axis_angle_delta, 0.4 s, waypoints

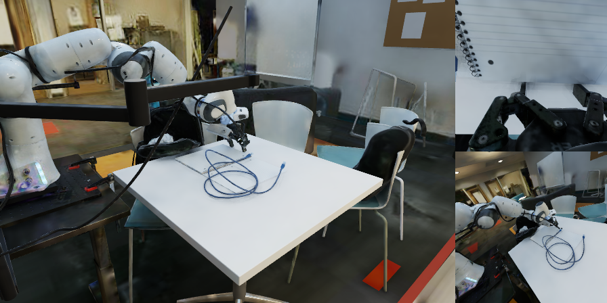R 825 -84 5, 34 2 -94, -6 100 0, 79. Camera -108 -1094 534, 60 71 -37, 76 -65 -1

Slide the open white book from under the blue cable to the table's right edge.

position: -5.1 0.2 -2.4; rotation: -0.11 0.92 0.37 13.6; gripper: 7.9
